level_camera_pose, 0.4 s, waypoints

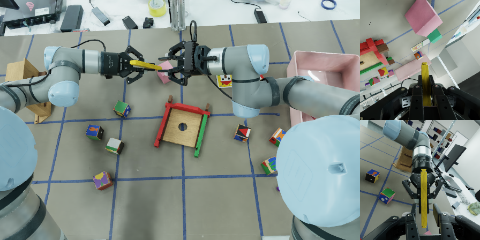R -82 586 461, -89 37 26, 5 -49 87, 35. L -130 639 494, 92 36 15, 5 -49 87, 14. Camera 801, -4 91 41, 100 4 0
R479647365411537526505451587035 L467660374592536515505451587014

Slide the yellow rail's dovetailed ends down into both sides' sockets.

R473649368411537526505451587036 L467660374592536515505452587000
